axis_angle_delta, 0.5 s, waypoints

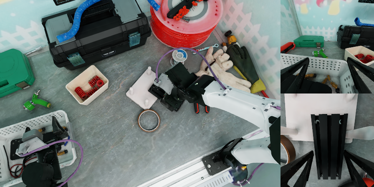R 312 -190 30, 29 17 -94, 54 -84 1, 76. L 366 287 122, 99 0 -10, 0 -100 8, 93. Camera 142 11 753, 29 -13 -95, -39 -92 0

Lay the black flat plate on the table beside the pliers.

right position: -0.1 -0.1 -0.6; rotation: -0.41 0.87 0.28 1.7; gripper: 3.7
left position: 0.0 0.0 0.0
